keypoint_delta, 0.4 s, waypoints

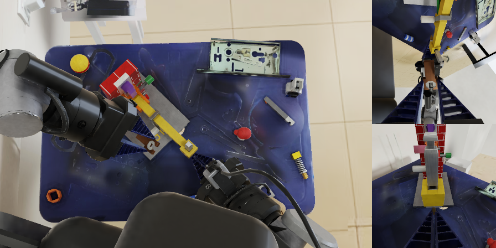R 17 1042 121, -65 40 65, 70 0 71, 5. L -76 874 127, 58 80 -13, 54 -26 80, 26. Camera 1166, 0 98 18, 100 0 0

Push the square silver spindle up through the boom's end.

R498483500507510499501510493 L500500500485508478513494520
